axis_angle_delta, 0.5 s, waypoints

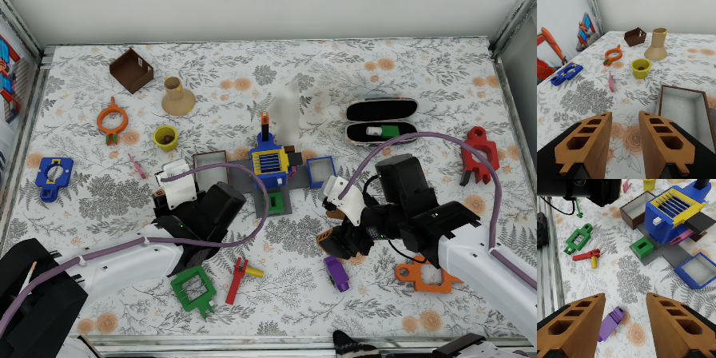R 246 -106 105, 18 67 -72, 89 -42 -17, 49. L 335 192 76, 74 46 -49, 45 -88 -14, 30. Camera 5 -2 845, 42 0 -91, -1 -100 -1

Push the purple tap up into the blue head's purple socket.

right position: -4.2 -2.5 -1.4; rotation: -0.36 0.00 -0.93 26.7; gripper: 5.0
left position: 2.3 5.8 -2.6; rotation: -0.62 -0.29 0.73 10.1; gripper: 2.9
